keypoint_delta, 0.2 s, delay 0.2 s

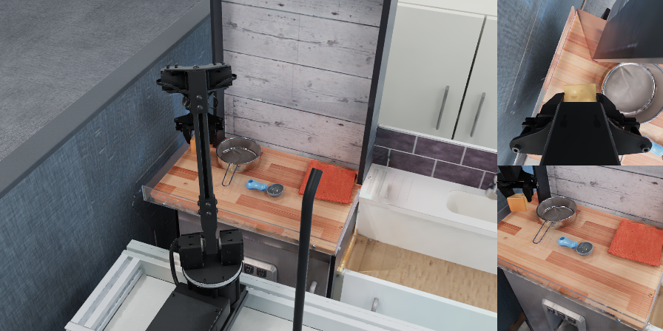R -107 699 979, 1 98 21, 100 -1 -2, 36. Camera 767, 0 62 78, 100 1 0

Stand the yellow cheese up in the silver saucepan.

R533500476533481553460482556
